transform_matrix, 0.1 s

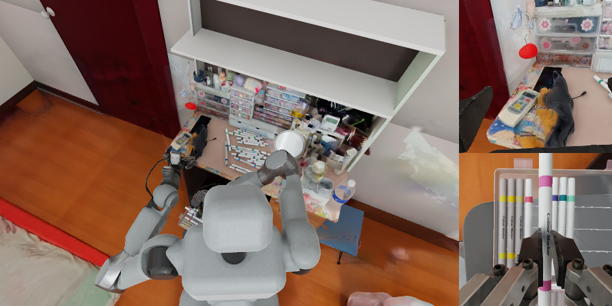R 337 165 -126, 17 30 -94, 87 -49 -1, 12. L 545 220 212, 96 -12 -23, -12 -99 0, 100. Camera -182 31 1235, 56 -3 -83, -3 -100 2
right matrix: 0.466 0.869 0.165 0.337 0.816 -0.494 0.300 0.165 0.342 -0.005 -0.940 -0.126; gripper: 0.012
left matrix: 0.232 -0.122 0.965 0.545 -0.027 -0.992 -0.119 0.220 0.972 0.002 -0.234 0.212; gripper: 0.100

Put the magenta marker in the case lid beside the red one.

right matrix: 0.470 0.865 0.175 0.331 0.815 -0.502 0.290 0.172 0.339 0.006 -0.941 -0.178; gripper: 0.000
